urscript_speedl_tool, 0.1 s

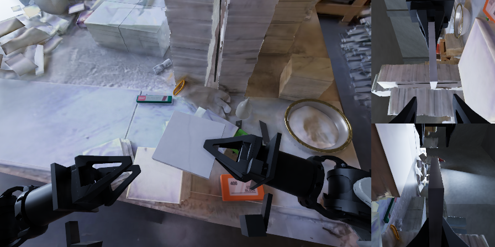R 23 279 107, -92 2 38, -1 -100 1, 11. L -115 280 74, 91 1 41, -1 100 0, 40. Camera 448, -6 88 48, 100 7 0

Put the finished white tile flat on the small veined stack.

speedl(in_tool([0.000, 0.000, 0.000, 0.00, 0.00, 0.00]), a=5) # right
rq_move(255) # right
speedl(in_tool([0.008, -0.013, 0.040, 0.05, 0.01, -0.01]), a=5) # left
rq_move(141) # left
